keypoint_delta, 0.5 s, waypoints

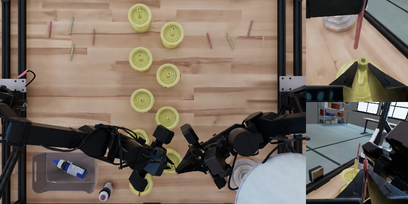R 71 676 -181, -84 10 -54, -55 -17 82, 3. L 46 740 -183, 75 51 -42, -48 -1 -88, 9. Camera 852, 0 100 0, 100 0 0

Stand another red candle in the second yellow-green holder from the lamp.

R497501489492498512499499505 L500500500503500505498500495
